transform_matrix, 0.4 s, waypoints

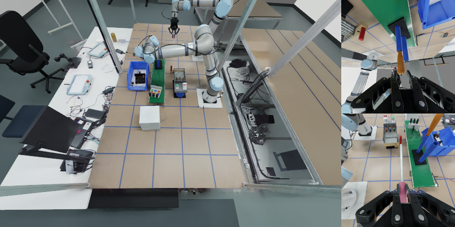R 396 -303 272, 2 46 -89, 100 -3 0, 20. L 582 26 321, -32 -83 -45, 92 -38 5, 33. Camera 461 1142 1032, -4 -49 -87, -100 0 5
right matrix: 0.027 1.000 0.015 0.396 0.885 -0.031 0.464 -0.303 0.464 0.001 -0.886 0.272; gripper: 0.020
left matrix: 0.209 0.924 -0.321 0.582 0.399 -0.380 -0.834 0.026 -0.893 0.046 -0.448 0.321; gripper: 0.033

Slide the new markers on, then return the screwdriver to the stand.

right matrix: 0.027 1.000 0.015 0.396 0.885 -0.031 0.464 -0.302 0.465 0.000 -0.886 0.272; gripper: 0.000
left matrix: 0.690 0.627 -0.361 0.585 0.168 -0.624 -0.763 0.031 -0.704 0.466 -0.536 0.360; gripper: 0.034
